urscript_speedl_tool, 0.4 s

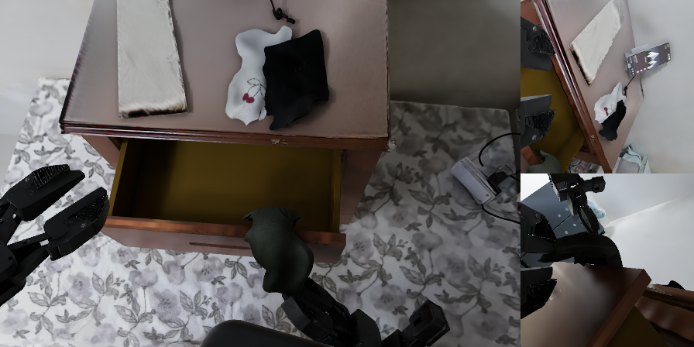R -4 681 62, -74 -43 51, 7 71 70, 16. L -251 486 170, 53 41 74, 81 0 -59, 29. Camera 1051, -7 93 35, 100 7 0

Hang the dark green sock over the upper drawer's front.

speedl(in_tool([0.053, -0.024, 0.008, -0.13, 0.14, 0.14]), a=5) # right
rq_move(254) # right
speedl(in_tool([0.000, 0.000, 0.000, 0.00, 0.00, 0.00]), a=5) # left
rq_move(167) # left
